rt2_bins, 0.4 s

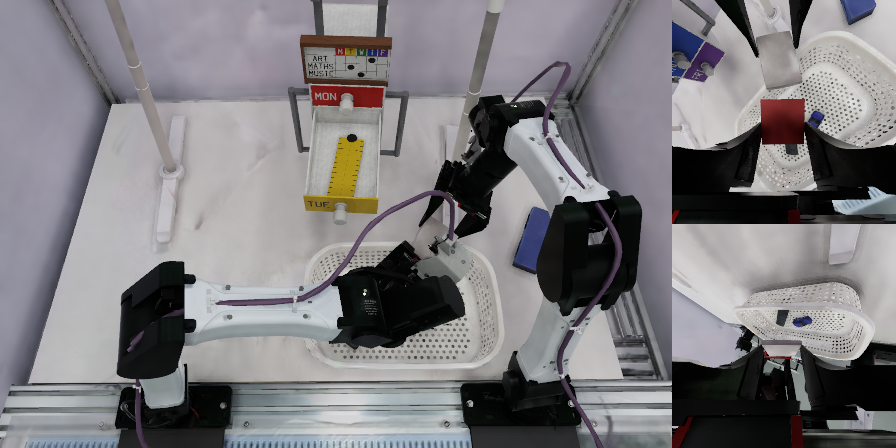R 280 -172 162, -11 44 -89, -42 -83 -36, 56. L 173 -97 164, 73 -33 -59, -61 -71 -35, 63. Camera -175 0 944, 51 2 -86, 0 -100 -2

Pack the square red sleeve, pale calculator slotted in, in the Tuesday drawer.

0 127 128 128 128 128 128 211 128 128 128 129 128 128 193
